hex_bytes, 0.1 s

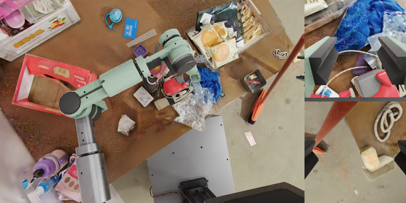R 733 881 176, -4 96 27, -15 -27 95, 75. L 254 836 150, 48 88 -8, 13 -16 -98, 45. Camera 960, 9 100 2, 100 -9 0

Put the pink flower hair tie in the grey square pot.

8008008008008008000007516B481985084B81064B
